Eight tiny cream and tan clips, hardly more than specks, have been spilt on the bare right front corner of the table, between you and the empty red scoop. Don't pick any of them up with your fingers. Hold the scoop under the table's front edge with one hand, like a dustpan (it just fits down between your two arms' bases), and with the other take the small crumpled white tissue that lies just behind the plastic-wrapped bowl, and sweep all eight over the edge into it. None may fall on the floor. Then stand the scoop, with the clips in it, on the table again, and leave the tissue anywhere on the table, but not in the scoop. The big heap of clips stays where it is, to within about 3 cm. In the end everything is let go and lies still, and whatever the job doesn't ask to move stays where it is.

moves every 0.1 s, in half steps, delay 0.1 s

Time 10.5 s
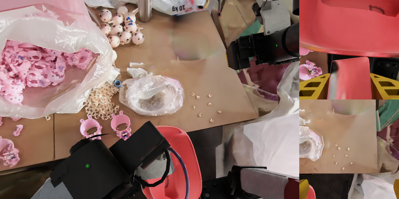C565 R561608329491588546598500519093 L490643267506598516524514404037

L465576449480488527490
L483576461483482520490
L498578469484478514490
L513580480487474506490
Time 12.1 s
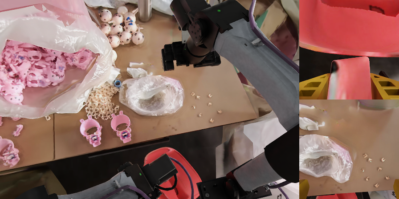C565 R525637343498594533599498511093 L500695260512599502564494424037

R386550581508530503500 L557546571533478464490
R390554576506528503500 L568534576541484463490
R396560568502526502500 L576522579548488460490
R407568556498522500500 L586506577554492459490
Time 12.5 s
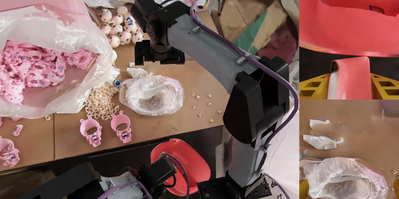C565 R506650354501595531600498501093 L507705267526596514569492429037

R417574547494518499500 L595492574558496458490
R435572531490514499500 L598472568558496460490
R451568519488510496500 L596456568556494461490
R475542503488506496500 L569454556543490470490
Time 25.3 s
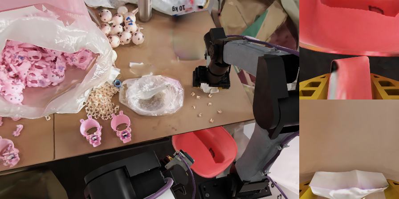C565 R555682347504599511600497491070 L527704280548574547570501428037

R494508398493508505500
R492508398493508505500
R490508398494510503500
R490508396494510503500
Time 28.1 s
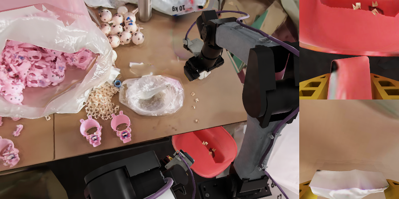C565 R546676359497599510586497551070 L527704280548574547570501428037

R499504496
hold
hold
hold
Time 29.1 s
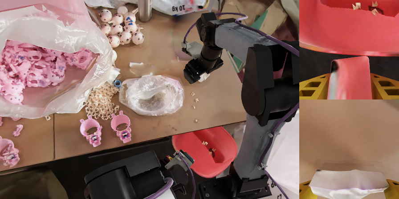C565 R546678356496600506582500557070 L527704280548574547570501428037

R498528498506480501500
R497518481508492501500
R494516455506502501500
R492508426506508501500
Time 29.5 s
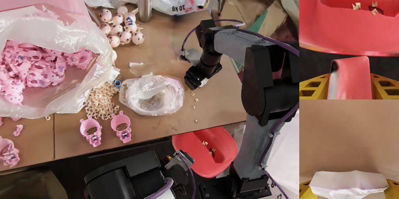C565 R546682354496600506577500563070 L527704280548574547570501428037

R492502402502514500500
R487504387498516500500
R481504388498518500500
R481504392500518500500
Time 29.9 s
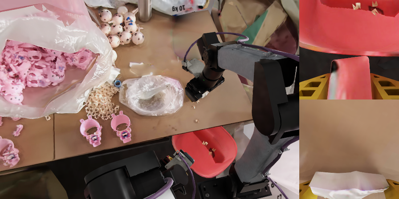C565 R546682341495600508581499559070 L527704280548574547570501428037

R481504392500520498500
R481504392500520498500
R481506392500522498500
R482504397502522498500
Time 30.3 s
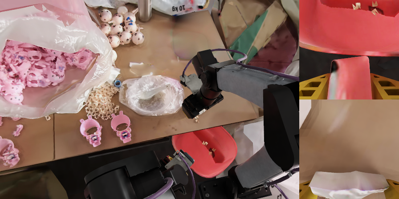C565 R543682325495600507584500554070 L527704280548574547570501428037

R482504397503522496500
R481506402503522496500
R485506407503522496500
R496480439503520496500
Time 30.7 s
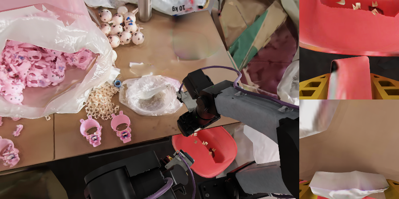C565 R538682310495600508587500549070 L527704280548574547570501428037

R509456467501518496500
R544456518501520496500
R570462562503522496500
R592476594505524497500
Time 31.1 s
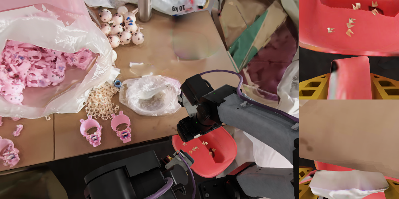C565 R540677307496600507592500540070 L527704280548574547570501428037

R595490598503516496500
R591496598503510496500
R589494601504508499500
R574492591504504499500
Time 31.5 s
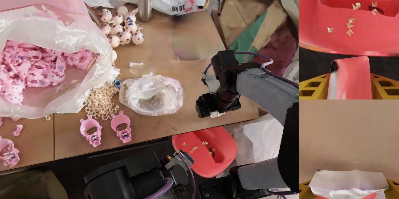C565 R556676324499600507597499524070 L527704280548574547570501428037

R562492579504502499500
R532494543
R512496516
R500496498
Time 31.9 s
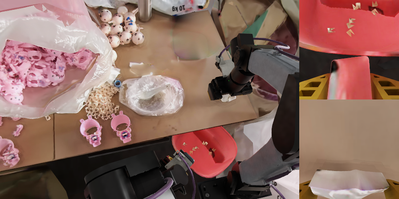C565 R566676336500600509598499519070 L527704280548574547570501428037

R499496496
R498496498
R498496498
R498496498
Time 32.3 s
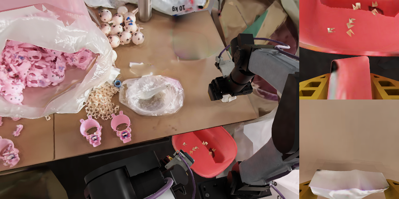C565 R566676336499600508598499521070 L527704280548574547570501428037

R498496500
R498496500
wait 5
R500510498 L466520483486500514490
R501522496 L432538468474500529490
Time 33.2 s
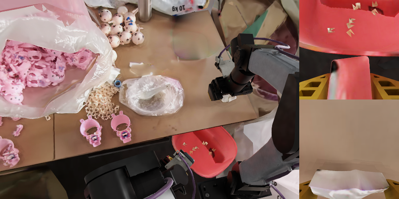C565 R566675336499600508598499521070 L527704280548574547570501428037

R501536496 L411538455463500535490
R500544500 L398532449459498537490
R501534508504502501514 L399518443455498536490
R500526514504502501514 L402510436453498536490
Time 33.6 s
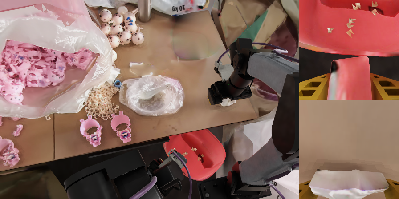C565 R566678333499600506598499521072 L518706277538585537571500429037

R500522512504502501518 L405502430452500538490
R499522510502502500510 L409496427454502538490
R499494508500502500506 L415490428456506538490
R499466506 L425480431459508537490
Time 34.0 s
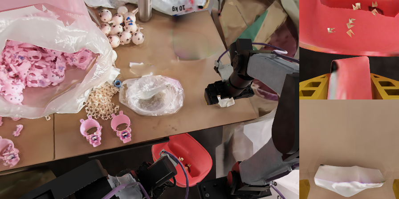C565 R566679334499600508598499521091 L507704270526594522572496431037

R501418504504502501500 L432470434463512533490
R502374502510502501500 L436464435465514533490
R503336490522502505500 L438458435467516532490
R503322478527502508500 L438454435467518534490
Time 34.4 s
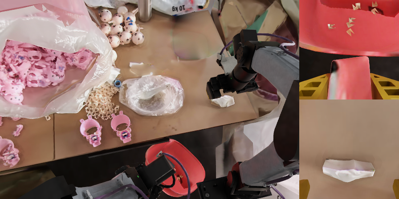C565 R566667337499599513598498521092 L502698264517598510570495428037

R506322469529502510500 L440448437469522532490
R507328467527500510500 L440444441471524532490
R504334468527498510500 L439440443475526531490
R500336468527498510500 L439436445477530531490
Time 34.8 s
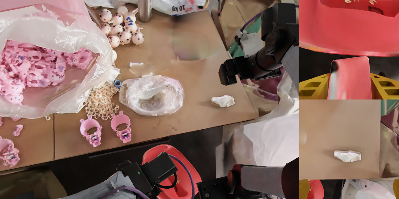C565 R568638335496595532598497519092 L498690261509600502564496424037

R500360470523498509500 L438432449480532529490
R498384473519498509500 L438428455482532530490
R497434479509498507500 L435426461486532530490
R496470485503498505500 L432424464488532531490
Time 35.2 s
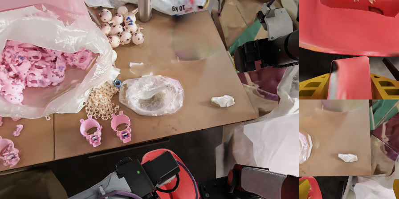C565 R568615332493589546598498518092 L496679258503600498554497416037

R497490492 L428422470492532531490
R499490496 L425420475494532529490
R500488500 L422418481498532528490
R500488502 L422416483498532528490
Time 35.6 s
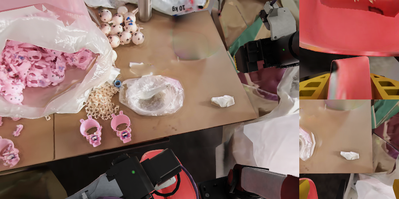C565 R568614330492589544598500519092 L492668257499600500542500409037

R500488502 L421414489501530524490
R500488502 L422412495503528523490
R502490502 L440410514511520512490
R502492502 L460408527516516502490
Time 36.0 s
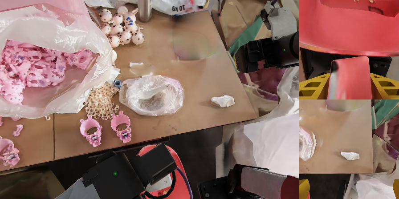C565 R568614330491589545598500519092 L488655260498600507530507405037

R501496504 L492404559524508489490
R499498504 L514404585527502480490
L535414612526492473490
L552426631525486469490
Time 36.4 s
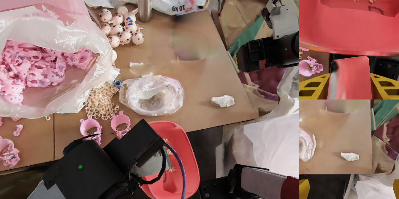C565 R568613330491588546598500519092 L489639272509597522532518407037

L570448649521484465490
L583462657520484458490
L584478661519484454490
L586488665517484452490
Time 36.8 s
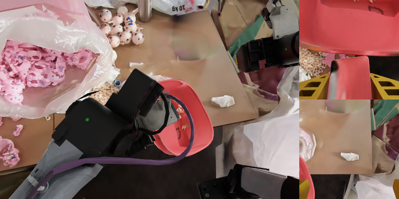C565 R568613330491588546598500519092 L497633295518593533547522414037

L582500667515484454490
L579506669515484454490
L573512668514488456490
L568514667512490455490
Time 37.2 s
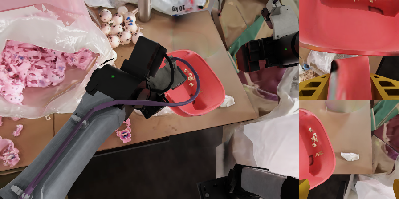C565 R568613330491588546598500519092 L506639319528588538558516420037

L562514666512492459490
L558516664513492461490
L549524652507494467490
L543536639500494470490
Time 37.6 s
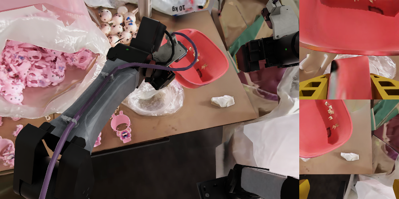C565 R568613330491588546598500519092 L512648344536583542565510424037

L539536641500494470490
L539536641504496470490
L538540631506496473490
L538546616508498475490
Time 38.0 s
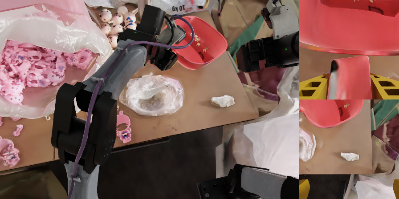C565 R568613330491588546598500519092 L517658365542580543569504428037

L531558583505500478490
L526566558504502482490
L519556535504502486490
L516540527506502487490
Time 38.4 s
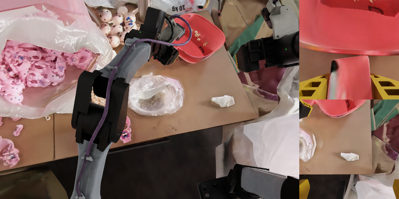C565 R568613330491588546598500519092 L520670377545578545570501429037

L513518520506502489490
L510516514501502490490
L507520507497502492490
L507522505497502492490
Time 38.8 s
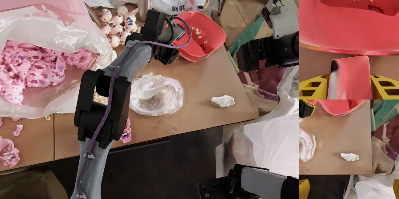C565 R568613330491588547598500519092 L521671379546575547570502429037

L507518505497502492490
L507514505497502492490
L505512505497502492490
L504506503499502494490
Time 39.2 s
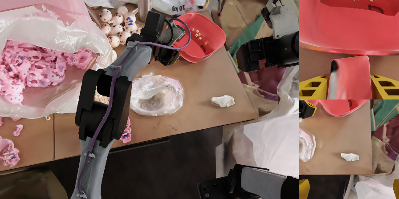C565 R568613330491588546598500519092 L521673380547575546570500428037

hold
hold
hold
hold
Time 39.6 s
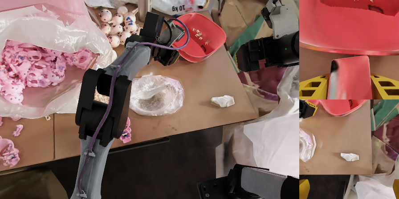C565 R568613330491588546598500519092 L522673380549574546569499428037

hold
L500500500500500500528
L500500500500500500528
L500500500500500500524
L497506495
L495508495
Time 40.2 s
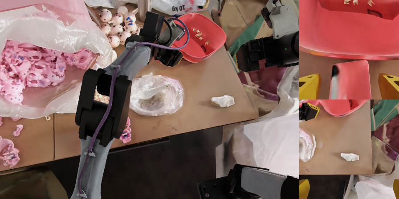C565 R568613330491588546598500519092 L522672381551572547569499427063

L495508495
L486486486
L479464479
L465428465495498503506
L452394453497498504506
L446356442500500502518
L446336438502500502515
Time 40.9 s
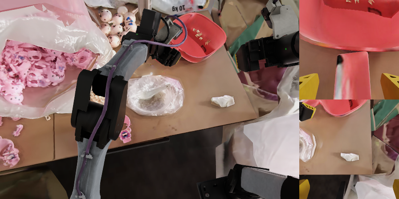C565 R568613330491588546598500519092 L519667378549574546570498429073

L454356437500504502517
L460388438495504503510
L473434450493506505505
L483462461493506505500
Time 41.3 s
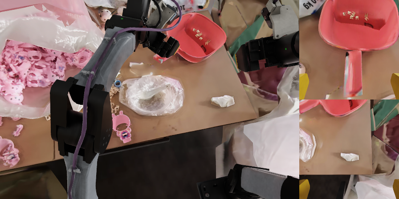C565 R568613330491588546598500519092 L512646374550572549571499430093

L490472468495506503500
L493468475
L493464479
L493462481
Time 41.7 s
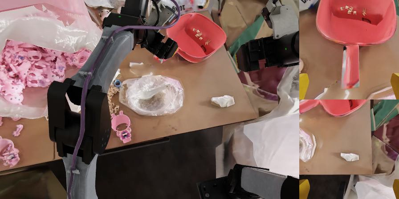C565 R568613330491588546598500519092 L512647372549574546571497429093

L494464485
L495466489
L499478496
L500494498
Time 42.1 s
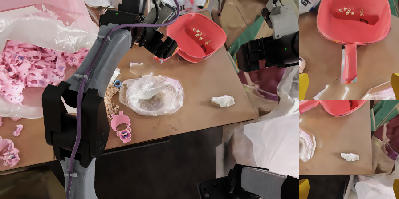C565 R568613330491588546598500519092 L511642370550574546569498428093

L500508500
L500512500
L500510502
L500510502
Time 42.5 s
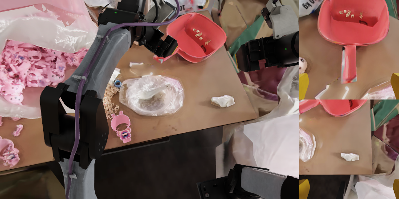C565 R568613330491588546598500519092 L511641369550573546569499428093

L500510502
L500510502
L500510502
L500510502
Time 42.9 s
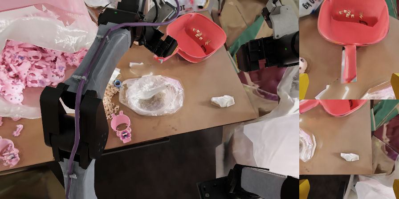C565 R568613330491588546598500519092 L511641369550573546569499428093

L500510502
L500510502
L500508502
L500508502
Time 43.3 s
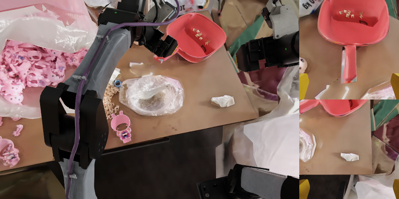C565 R568613330491588546598500519092 L511641369550573546569499428093

L500508500
L500508500
L500508500
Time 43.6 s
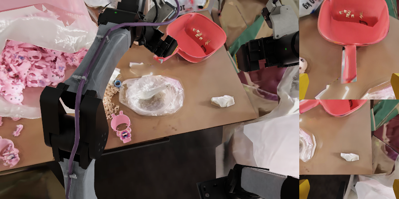C565 R568613330491588546598500519092 L511641369550573546569499428093

L500508500
L500508500
L500508500
L500508500
done
